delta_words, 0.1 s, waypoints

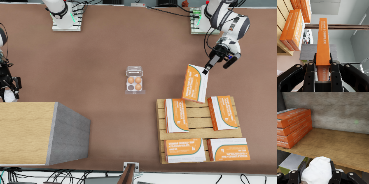R -612 776 220, 31 40 -86, -94 2 -33, 53. L 337 772 359, -63 0 -78, 1 -100 -1, 25. Camera 1040, 0 95 32, 100 0 0

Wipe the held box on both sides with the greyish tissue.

R right 59 up 43 away 49 tipnear 2 ccw 8 close 41 L left 94 up 23 away 10 cw 13 tipright 1 close 25
